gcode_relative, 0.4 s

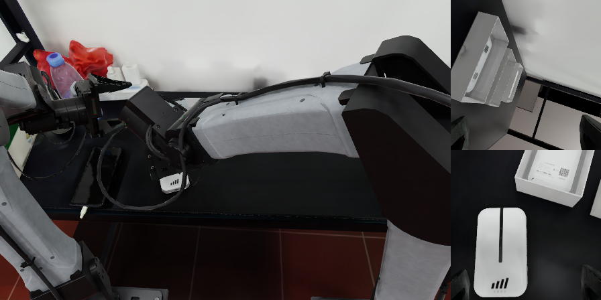R 277 123 90, 57 21 -80, 36 -93 1, 82. L 384 255 131, 57 -77 -28, 34 -9 94, 81. Camera -89 0 563, 63 6 -78, 5 -100 -3

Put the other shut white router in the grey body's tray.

T1 G91 G1 X-1.5 Y15.6 Z-21.9 A0.0 B-0.5 C0.6 S82.9
T2 G91 G1 X-0.2 Y0.2 Z-0.4 A0.0 B0.0 C0.0 S82.3
